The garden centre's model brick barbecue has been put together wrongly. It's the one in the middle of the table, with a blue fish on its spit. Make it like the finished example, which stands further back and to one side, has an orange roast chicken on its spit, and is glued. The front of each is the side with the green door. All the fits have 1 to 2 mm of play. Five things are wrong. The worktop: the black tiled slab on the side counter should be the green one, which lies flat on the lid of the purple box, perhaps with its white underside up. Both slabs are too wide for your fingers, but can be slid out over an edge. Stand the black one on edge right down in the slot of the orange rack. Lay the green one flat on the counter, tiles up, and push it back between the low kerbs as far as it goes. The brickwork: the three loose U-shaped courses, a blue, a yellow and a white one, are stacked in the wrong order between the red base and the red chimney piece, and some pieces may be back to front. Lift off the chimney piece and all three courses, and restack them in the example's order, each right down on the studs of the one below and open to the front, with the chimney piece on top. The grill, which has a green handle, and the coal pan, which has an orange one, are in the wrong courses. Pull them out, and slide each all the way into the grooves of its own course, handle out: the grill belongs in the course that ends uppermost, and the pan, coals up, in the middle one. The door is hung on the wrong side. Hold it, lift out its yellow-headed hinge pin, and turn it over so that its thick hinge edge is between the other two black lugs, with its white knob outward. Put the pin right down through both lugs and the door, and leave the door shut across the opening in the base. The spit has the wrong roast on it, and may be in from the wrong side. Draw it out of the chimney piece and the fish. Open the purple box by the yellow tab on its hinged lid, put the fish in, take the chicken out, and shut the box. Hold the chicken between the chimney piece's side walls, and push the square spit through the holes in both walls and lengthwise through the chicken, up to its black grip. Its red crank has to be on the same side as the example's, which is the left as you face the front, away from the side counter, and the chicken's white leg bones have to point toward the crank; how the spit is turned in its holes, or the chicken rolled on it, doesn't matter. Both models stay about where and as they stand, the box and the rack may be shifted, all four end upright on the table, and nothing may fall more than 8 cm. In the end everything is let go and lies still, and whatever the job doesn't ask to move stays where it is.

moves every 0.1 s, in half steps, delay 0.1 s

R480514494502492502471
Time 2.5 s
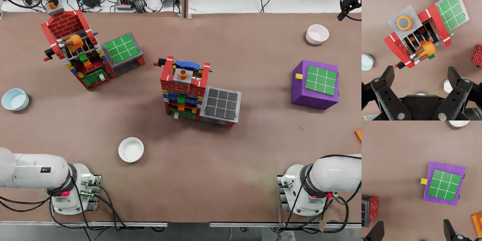C571 R649651393497600491600503499088e641595282 L385645405504600500600496493088e377596288

R462530490504486506471
R424556481508472510471
R392576469512462516487
R366592453516452522500
R354598441518448524500
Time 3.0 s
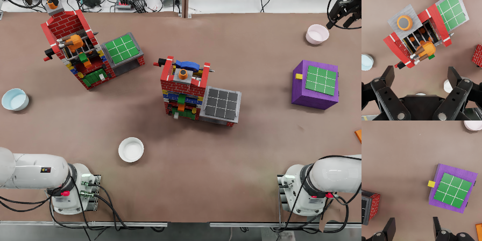C571 R639660393494600492599507513058e640595280 L385645405504600500600496493088e377596288

R352598435520448524500
R354598433520448524500
R356598435520448526500
R358598437520446526500
R360598441520448526500
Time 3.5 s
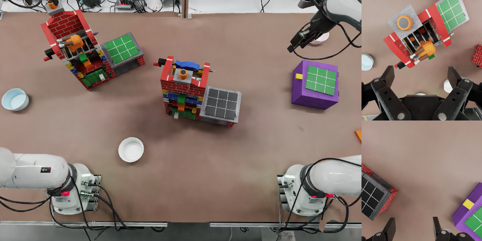C571 R608682384480598497584518550058e639594271 L385645405504600500600496493088e377596288

R360598443520448526500
R360596445518448526500
R360594449518448526500
R360596455518450526500
R358602461518450526500
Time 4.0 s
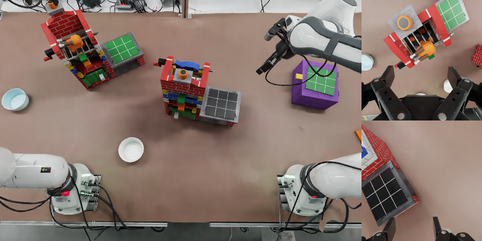C571 R584700375467594498561523576058e637594271 L385645405504600500600496493088e377596288

R368602469516452524500
R376598473514456522500
R394582483510464518500
R410568489510470516500
R426548497508476514500
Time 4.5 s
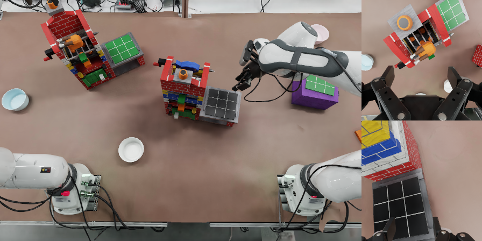C571 R561719367456590493533523592058e631595280 L385645405504600500600496493088e377596288

R434534502508482512500
R446526506506486510500
R454524506506490510500
R464528506506494508500
R472534506504498506500
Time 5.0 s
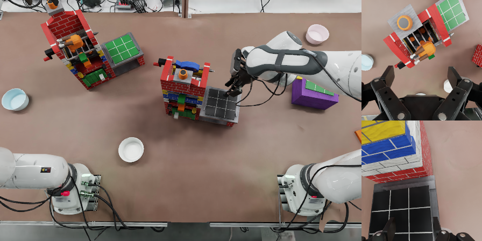C571 R553726364453588490521522595058e626598287 L385645405504600500600496493088e377596288

R478532506
R482530506
R482522508
R484516508
R482512508504500504500
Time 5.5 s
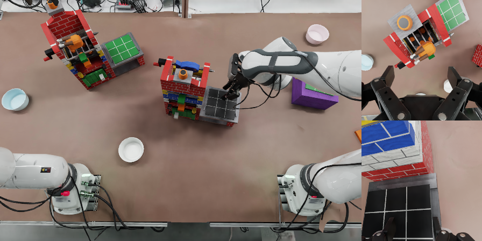C571 R552732363453587490520522596058e624599291 L385645405504600500600496493088e377596288

R482510508504500504500
R482506508504500504500
R484504510
R484500510502502504500
R484500510502502506500
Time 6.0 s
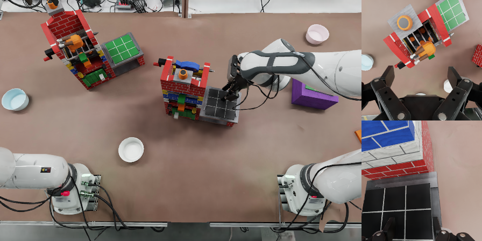C571 R551734363453588490519521596058e623599292 L385645405504600500600496493088e377596288

R484498510502502506500
R486498510
R488500510
R490500508
R494500504
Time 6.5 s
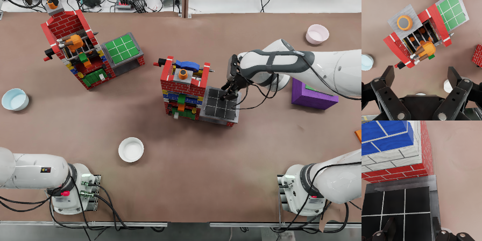C571 R550734364451587491520521596058e623600292 L385645405504600500600496493088e377596288

hold
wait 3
R502500492
R502502482
R500502466
R500502450
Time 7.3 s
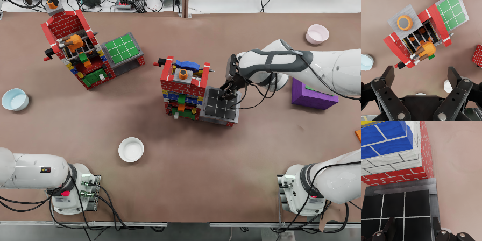C571 R549734364450586491520521596058e623600293 L385645405504600500600496493088e377596288

R500502436
R499498426
R503492426
R507492424
R512492434
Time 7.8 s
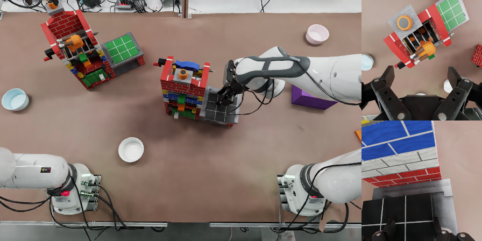C571 R545735357449586491520521596059e622599291 L385645405504600500600496493088e377596288

R516492444
R518486456
R518482462
R518456468502500496500
R516428470
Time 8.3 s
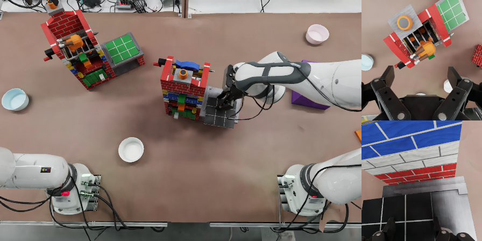C571 R545735352450586491519521596059e623598287 L385645405504600500600496493088e377596288

R520410464506500484500
R526402454508498474500
R532390436516496456500
R539382424522496444500
R545374416532496430500
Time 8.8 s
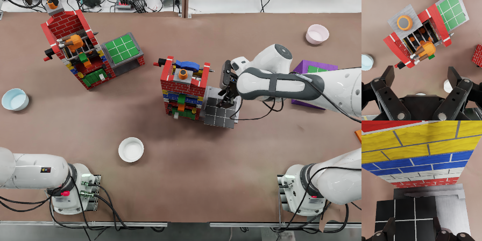C571 R544722350462592495519513597059e628596276 L385645405504600500600496493088e377596288

R555368418539498424500
R557372428545500420500
R558376440549502418500
R550394450555504420500
R540408458561504424500
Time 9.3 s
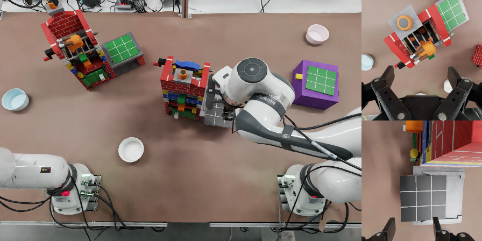C571 R547700332508598517511482598059e633595255 L385645405504600500600496493088e377596288

R524442468564506436500
R512470476564506446500
R496516486566506462500
R484550492568504476500
R480586500574496491500
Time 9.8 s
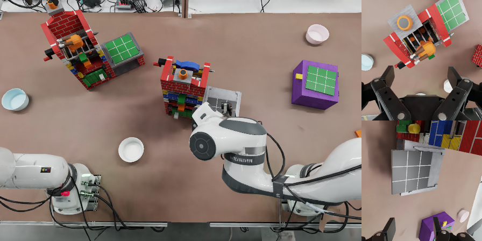C571 R548694320540575552496444583059e626597254 L385645405504600500600496493088e377596288

R478610502580486501500
R482630504582476511500
R486646500580470519500
R488644500574466523500
R490628504572464523500
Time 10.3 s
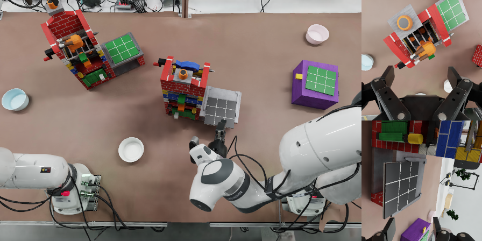C571 R546714318531541586490412546059e607603282 L385645405504600500600496493088e377596288

R490596512562468522500
R488566514556470522500
R484538516546474520500
R480518516540476520500
R476504516532480520500
